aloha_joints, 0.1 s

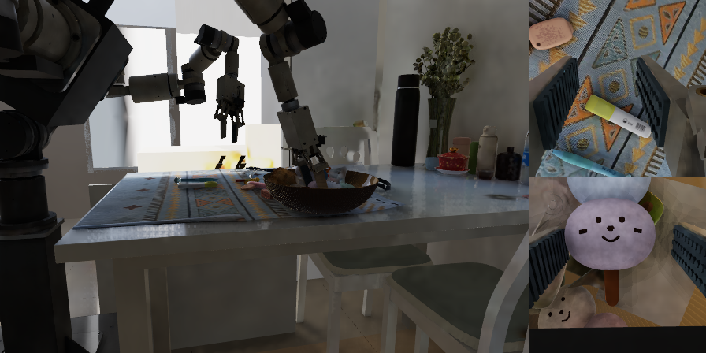R joints 38 84 130 52 -64 39 36, 549 -259 59, 34 3 -94, 9 -100 0, 61. L joints -41 96 -13 -62 -105 83 -14, 395 58 157, -10 -41 -90, -81 -49 32, 35. Camera 273 -960 214, 22 96 -17, 98 -22 0
[-0.719, 1.679, -0.222, -1.081, -1.826, 1.447, -0.241, 0.46, 0.669, 1.462, 2.262, 0.904, -1.121, 0.682, 0.622, 0.81]

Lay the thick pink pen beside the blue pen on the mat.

[-0.707, 1.681, -0.204, -1.090, -1.792, 1.416, -0.245, 0.45, 0.679, 1.461, 2.267, 0.906, -1.119, 0.692, 0.618, 0.82]
